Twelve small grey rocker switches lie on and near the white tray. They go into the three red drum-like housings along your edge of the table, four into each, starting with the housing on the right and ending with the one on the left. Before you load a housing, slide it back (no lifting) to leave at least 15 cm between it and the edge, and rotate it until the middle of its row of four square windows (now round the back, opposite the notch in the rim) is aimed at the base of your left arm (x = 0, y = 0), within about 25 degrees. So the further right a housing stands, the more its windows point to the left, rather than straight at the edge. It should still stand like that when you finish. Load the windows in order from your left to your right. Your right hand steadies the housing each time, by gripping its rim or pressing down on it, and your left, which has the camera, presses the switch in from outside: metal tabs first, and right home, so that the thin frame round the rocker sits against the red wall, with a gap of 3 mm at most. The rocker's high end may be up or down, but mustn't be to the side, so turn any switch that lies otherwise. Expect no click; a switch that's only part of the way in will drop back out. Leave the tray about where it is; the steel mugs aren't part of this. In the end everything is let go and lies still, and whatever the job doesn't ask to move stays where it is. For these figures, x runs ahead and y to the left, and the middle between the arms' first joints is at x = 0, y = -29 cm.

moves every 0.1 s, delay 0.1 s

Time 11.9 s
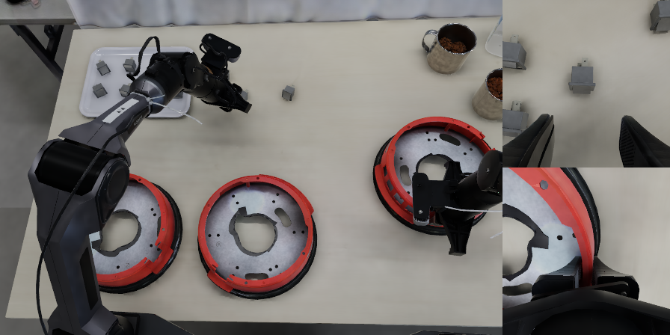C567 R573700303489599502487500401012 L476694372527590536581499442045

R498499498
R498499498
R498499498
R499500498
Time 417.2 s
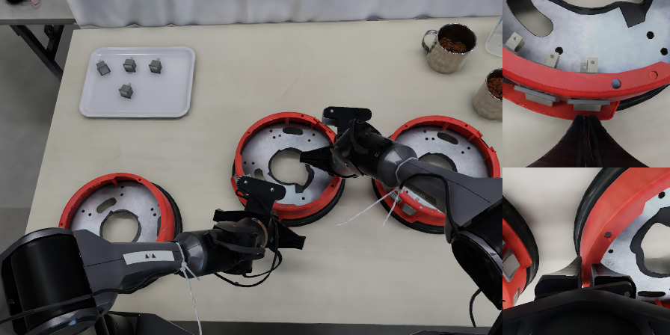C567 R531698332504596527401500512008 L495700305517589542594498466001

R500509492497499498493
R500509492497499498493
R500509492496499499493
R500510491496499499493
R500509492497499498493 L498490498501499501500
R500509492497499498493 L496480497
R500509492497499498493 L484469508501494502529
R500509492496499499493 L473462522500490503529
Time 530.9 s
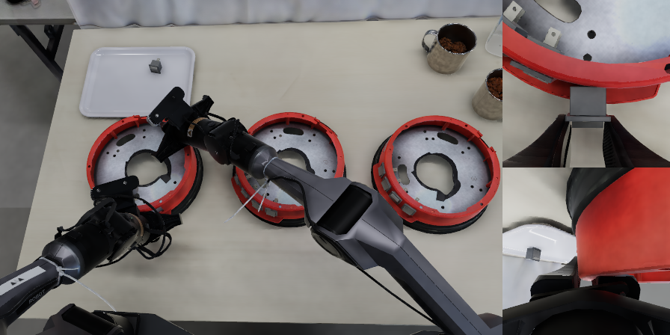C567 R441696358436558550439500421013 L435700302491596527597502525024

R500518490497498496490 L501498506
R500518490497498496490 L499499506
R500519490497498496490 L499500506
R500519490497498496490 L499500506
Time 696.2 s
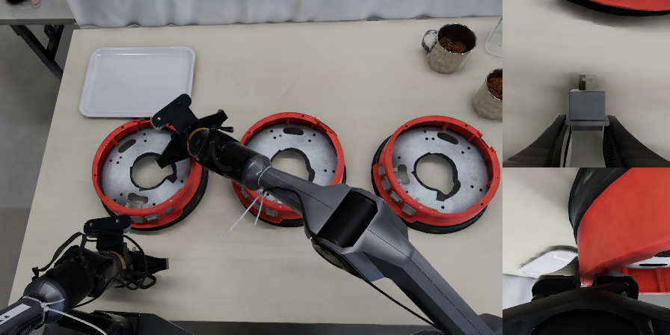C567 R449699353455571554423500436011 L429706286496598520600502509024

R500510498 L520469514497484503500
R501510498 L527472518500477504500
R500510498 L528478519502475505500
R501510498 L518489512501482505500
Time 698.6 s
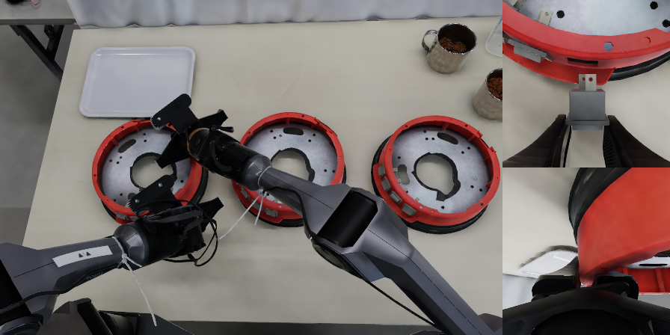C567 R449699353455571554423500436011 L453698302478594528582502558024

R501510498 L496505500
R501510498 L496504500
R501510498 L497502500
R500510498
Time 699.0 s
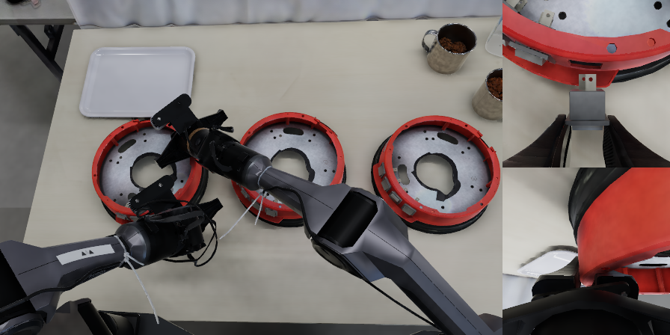C567 R449699353455571554423500436011 L452699303477593527582503557024

R500510498
R501510498
R501510498
R501510498
R501510498 L499501501
R501511498 L498501502
R500510498 L498500503
R501510498 L498500504
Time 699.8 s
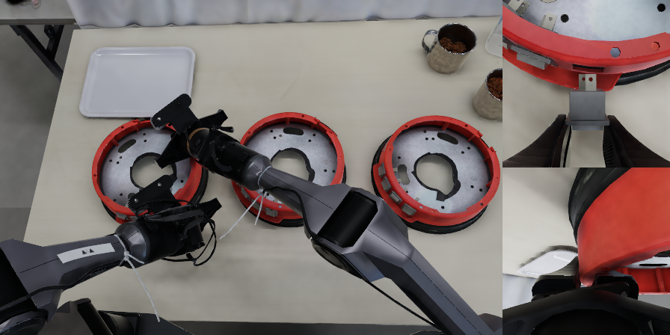C567 R449699353455571554423500436011 L451700303477593527582504557024

R501510498 L498500504
R501510498 L499500504
R501510498 L499500504
R501510498 L498500503
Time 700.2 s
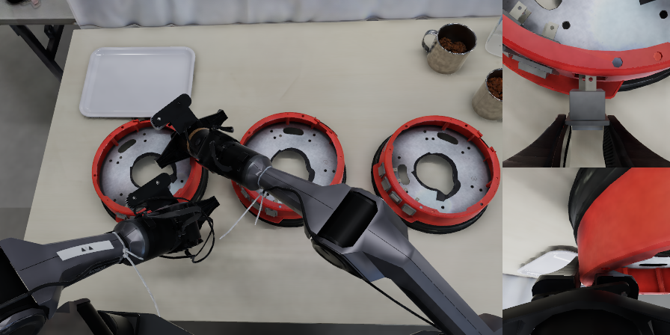C567 R449699353455571554423500436011 L450700304476593527582504557024

R501510498 L499500502
R501510498
R500510498
R500510498
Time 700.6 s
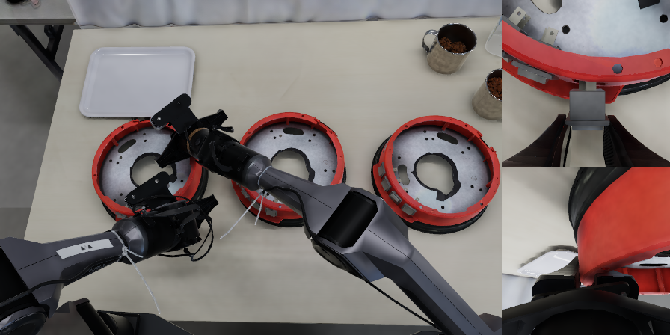C567 R449699353455571554423500436011 L450700304477593527582504557024

R501510498
R501510498
R501510498
R501510498
R501510498
R501510498
R501510498
R501511498
R500510498
R501510498 L500499502500499498500
R501510498 L500499503501498497500
R501511498 L500499503501498497500
R501510498 L501499502
R501510498 L502499502
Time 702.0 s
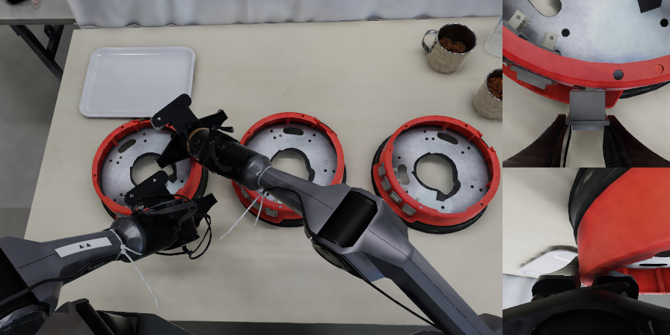C567 R449699353455571554423500436011 L450700305478594527582503558024

R501510498 L502499502
R501510498 L503499503
R501511498 L503499503
R501510498 L504499503
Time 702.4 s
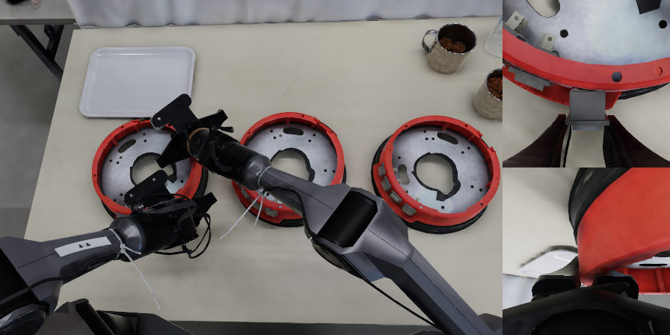C567 R449699353455571554423500436011 L450701306478594527581502558024

R501510498 L504499504
R501511498 L503499504
R501511498 L502499504
R501510498 L501499504
R501510498 L499499504
R501510498 L499498504
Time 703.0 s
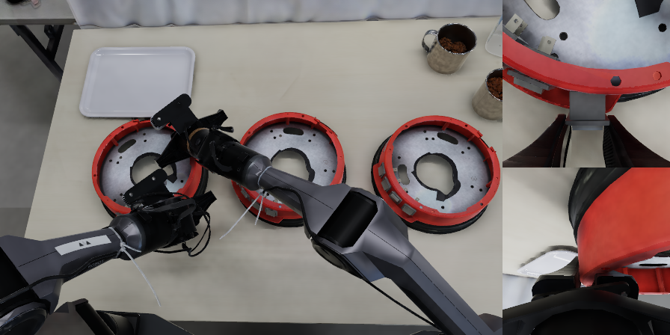C567 R449699353455571554423500436011 L449701306478594527581502559024

R501511498 L499498504
R501510498 L498498503500504499500
R501510498 L498498503499507498500
R501510498 L498498502499508498500
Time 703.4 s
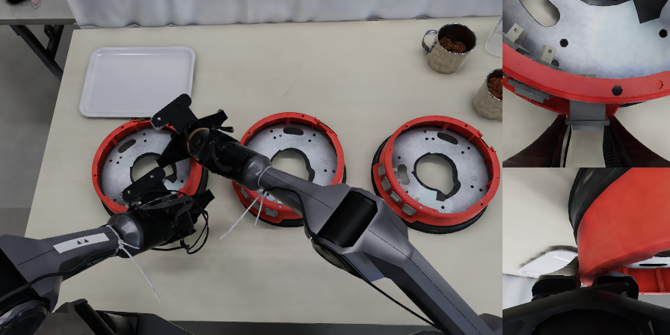C567 R449699353455571554423500436011 L448701307480594527583502556024

R500510498 L498497501499506498500
R501511498 L499497501499503498500
R501510498 L500497502
R501510498 L500498501
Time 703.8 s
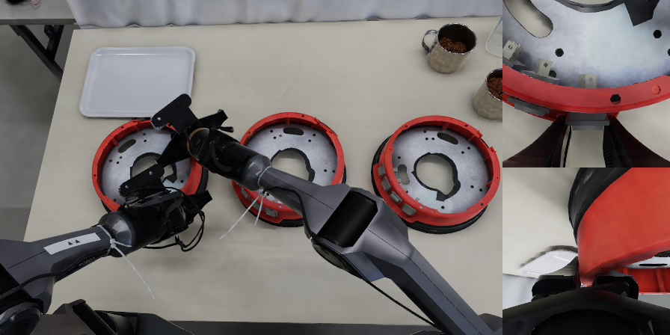C567 R449699353455571554423500436011 L448700308482595527587502550024

R501510498 L501498501
R501510498 L501498501
R501510498 L501497500
R501510498 L501497500
R501510498 L501498500
R501511498 L501498500
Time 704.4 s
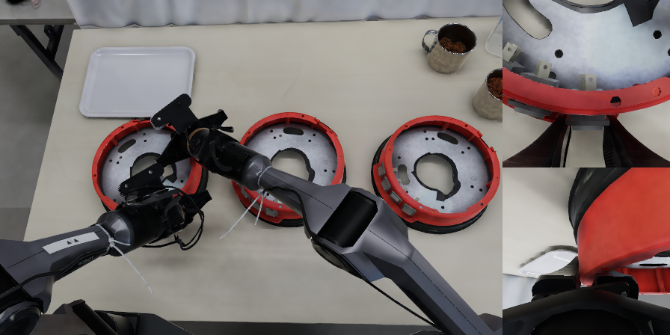C567 R449699353455571554423500436011 L448700308483595527587502550024

R501510498 L501498501
R501510498
R501510498
R501510498
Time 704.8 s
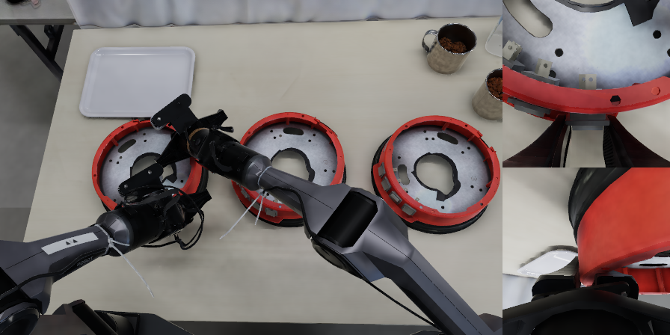C567 R449699353455571554423500436011 L448700308483595527586501551024

R501511498
R501511498
R501511498
R501510498 L499500501
R501510498 L498500501499501501500
R501510498 L498500502
R501510498 L499500502499502500500
R500510498
R501510498
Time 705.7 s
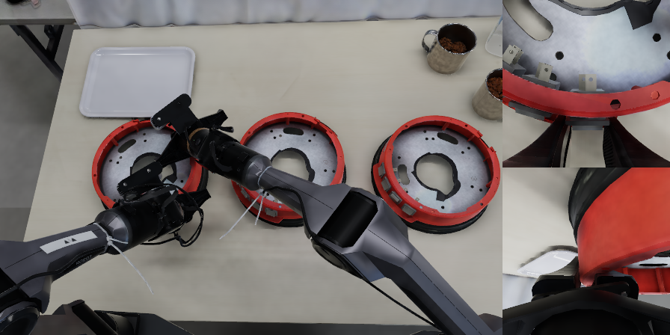C567 R449699353455571554423500436011 L447700308483595526587502550024

R501510498
R501510498
R501510498
R501510498
R501510498
R501510498
R501510498
R501511498
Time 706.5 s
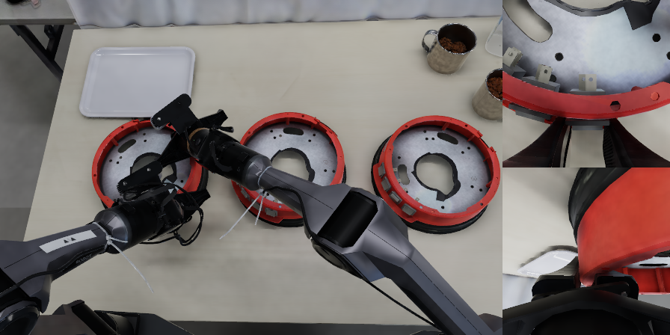C567 R449699353455571554423500436011 L447700308483595526587502550024

R501510498
R501510498
R501510498
R501510498 L500500500500500500514
R501511498 L500500500500500500505
R501511498
R501510498
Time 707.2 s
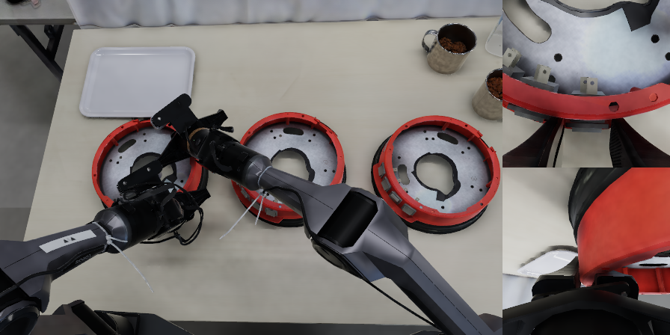C567 R449699353455571554423500436011 L447700309483595526587501550029

R500510498
R500510498
R501510498
R501511498
R500510498
R501510498
R501510498
R501511498
R501511498
R501510498
R501510498
R501510498
R500511498
R501511498
R501510498
R501510498
R500510498 L501500497
R501510498 L503500494
R501510498 L502500494
R500511498 L502500492500500499504
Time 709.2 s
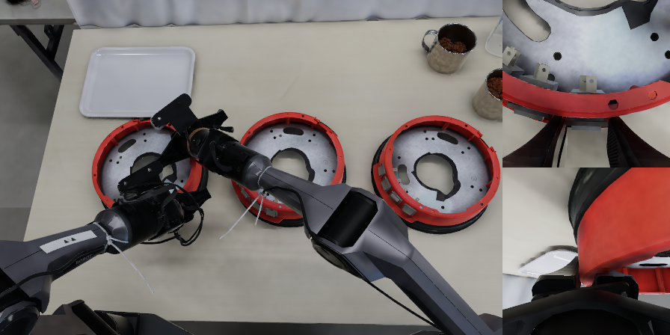C567 R449699353455571554423500436011 L448700308484595526587501549029

R500510498 L502500491501500498500
R501510498 L503501490501500497500
R501510498 L504501492502500496500
R501510498 L504500494501500497500
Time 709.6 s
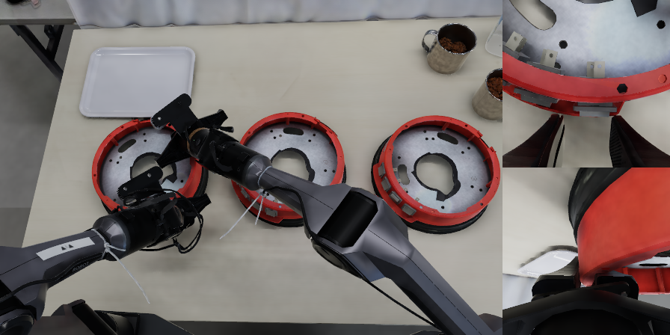C567 R449699353455571554423500436011 L448700306485595527587500549032

R501510498 L503499495
R501510498 L502499496
R501510498 L502500497
R501510498 L502500497
